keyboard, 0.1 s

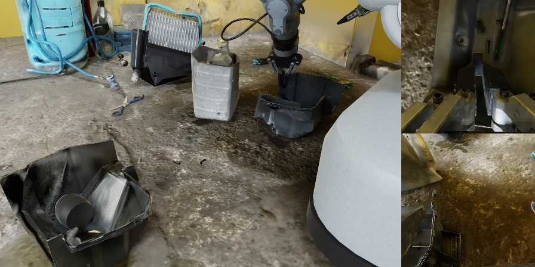R 449 241 1178, -69 61 40, 51 2 86, 101. L 249 388 996, 18 91 37, 91 -1 -41, 7. Camera 527, 0 48 87, 100 0 0

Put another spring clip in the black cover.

L> d6 f13 w4 e1 x7
